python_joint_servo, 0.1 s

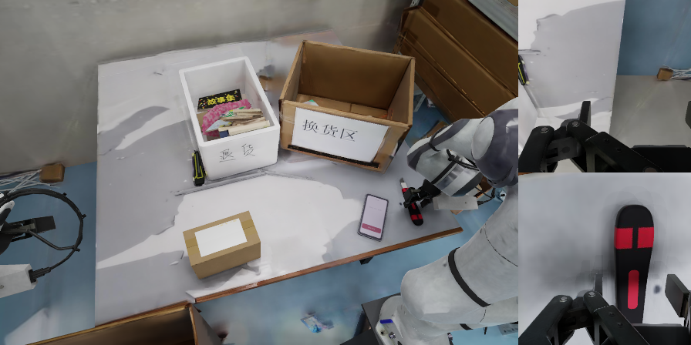R joints -15 11 -18 -153 30 157 -51, 327 -601 26, 2 14 -99, 19 97 14, 61. L joints 3 -63 9 -160 6 126 4, 347 452 406, 49 1 -87, -2 100 0, 88. Camera -38 62 1032, 53 -15 -84, -27 -96 0
right.servo_j([-0.262, 0.191, -0.306, -2.663, 0.523, 2.744, -0.889])
right.gripper.move(0.061)
left.servo_j([0.049, -1.107, 0.157, -2.798, 0.100, 2.205, 0.077])
left.gripper.move(0.088)

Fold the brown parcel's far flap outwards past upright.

right.servo_j([-0.261, 0.182, -0.308, -2.670, 0.519, 2.743, -0.887])
right.gripper.move(0.060)
